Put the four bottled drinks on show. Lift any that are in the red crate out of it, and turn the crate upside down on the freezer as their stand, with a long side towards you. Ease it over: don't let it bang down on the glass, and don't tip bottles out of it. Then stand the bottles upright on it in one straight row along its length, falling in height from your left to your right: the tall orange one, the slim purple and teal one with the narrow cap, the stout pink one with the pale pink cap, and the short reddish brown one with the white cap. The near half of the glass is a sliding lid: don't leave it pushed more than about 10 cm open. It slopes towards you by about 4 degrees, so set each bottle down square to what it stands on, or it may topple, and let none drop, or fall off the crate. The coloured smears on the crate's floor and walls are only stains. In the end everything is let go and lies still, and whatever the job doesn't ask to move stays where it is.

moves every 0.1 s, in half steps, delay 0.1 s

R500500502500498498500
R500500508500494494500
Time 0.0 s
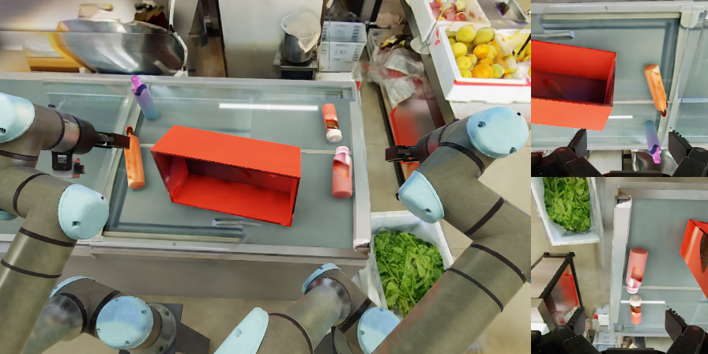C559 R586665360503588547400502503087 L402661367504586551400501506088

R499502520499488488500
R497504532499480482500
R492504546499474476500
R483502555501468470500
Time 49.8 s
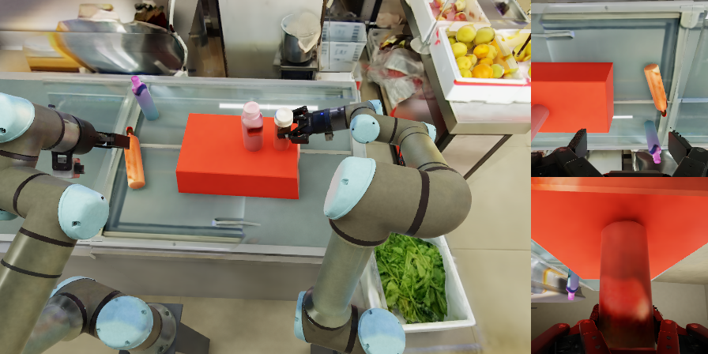C559 R506711423406534506496506400054 L402661367504586551400501506088

R500504500
R500506500
R500500500
hold
R500498500
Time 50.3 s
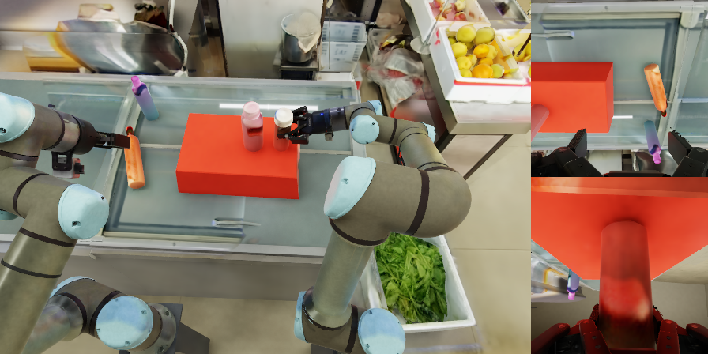C559 R506711423406533506496506400054 L402661367504586551400501506088

hold
R500498500500500500529
R500498500500500500529
R500498500500500500529
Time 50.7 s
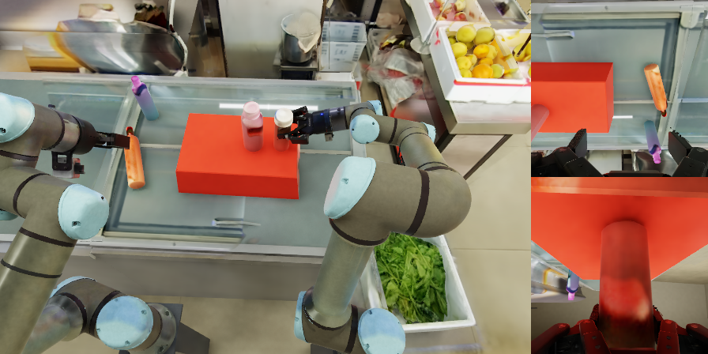C559 R506711423406533506496506400061 L402661367504586551400501506088

R500500500500500500522
R500500500500500500509
hold
hold
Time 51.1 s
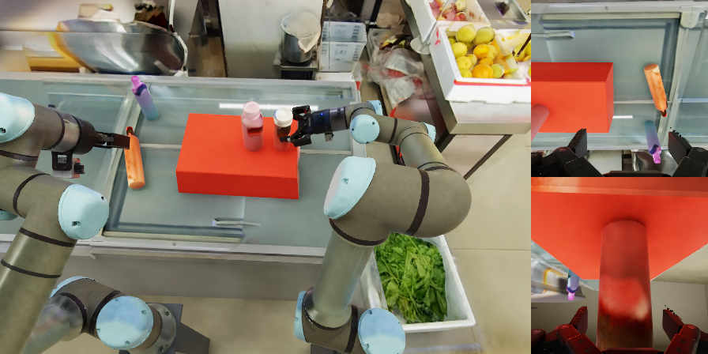C559 R506711423406533506496506400083 L402661367504586551400501506088

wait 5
R530464497
R560428497
R584402496502500500505
R584404496502500500505
R575404473
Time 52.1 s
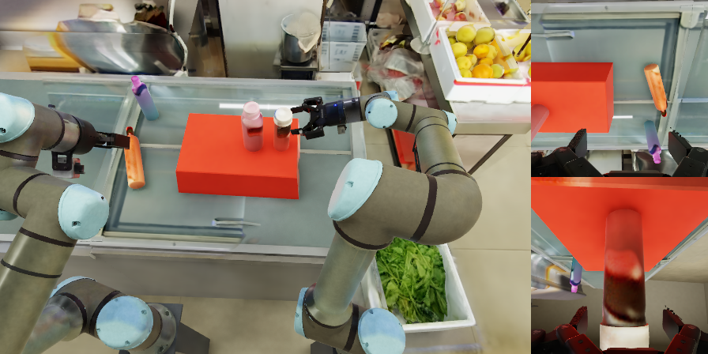C559 R519697422406533506496506400088 L402661367504586551400501506088

R566404451
R559406435
R561406435
R538440460
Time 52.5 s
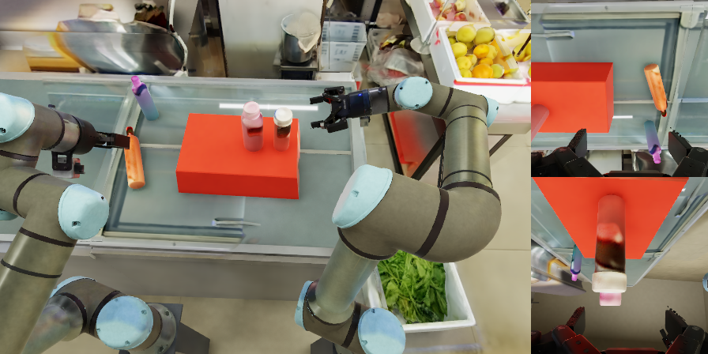C559 R531679412406533506496506400088 L402661367504586551400501506088

R517474483
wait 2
L502500506
L505498526
L509494556502500498500
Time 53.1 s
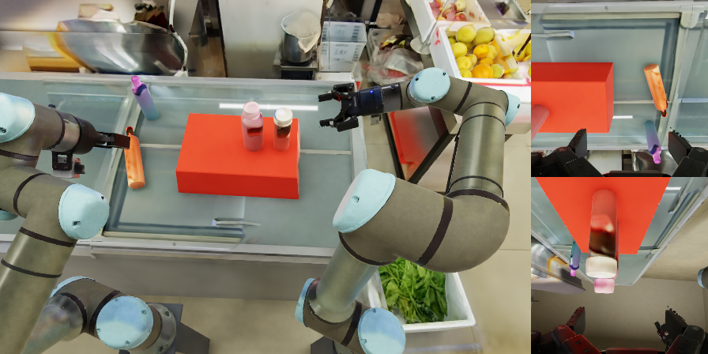C559 R533676410406533506496507400088 L402661368504586551400501506088

L512492591504500498500
L513496619506498496500
L509506645508498498500
L504518664510498496500
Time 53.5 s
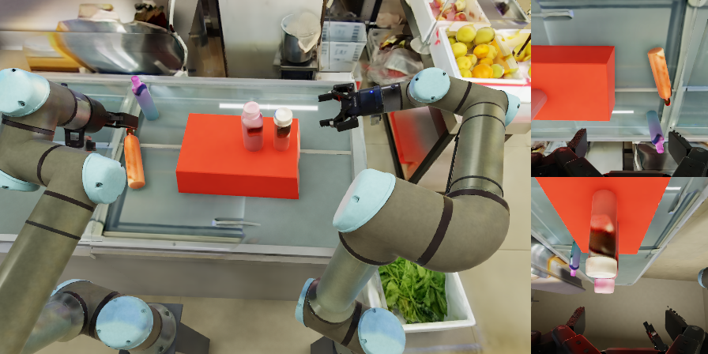C559 R533676410406533506496507400088 L404661389505584554400503505088

L496530682510500498500
L483546693510500498500
L469566699510498498500
L455588700512498499500
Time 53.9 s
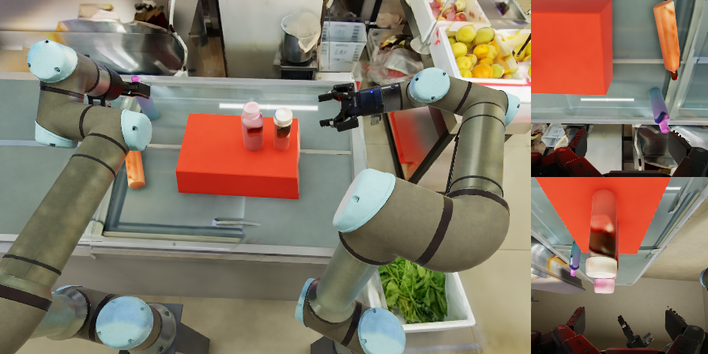C559 R533676410406533506496507400088 L402669423506580559400503505088

L441606694512498499500
L430620683512500501500
L420632665512498501500
L415640644512498503500
